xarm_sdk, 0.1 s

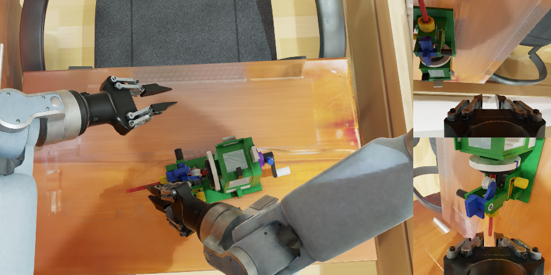R 331 83 94, 45 59 -67, -75 -15 -64, 18. L 471 42 192, 33 -76 -57, 94 33 10, 24. Camera 102 -2 1099, 31 -2 -95, -5 -100 0
right.set_servo_cartesian([331.1, 83.5, 94.3, -136.1, 22.1, -58.9])
right.set_gripper_position(149)
left.set_servo_cartesian([470.8, 41.8, 191.6, 170.0, 55.0, 101.4])
left.set_gripper_position(196)

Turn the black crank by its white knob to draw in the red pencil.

right.set_servo_cartesian([327.4, 71.0, 140.7, -135.8, 21.7, -59.0])
right.set_gripper_position(247)
left.set_servo_cartesian([470.8, 42.1, 191.3, 170.1, 54.9, 101.4])
left.set_gripper_position(198)
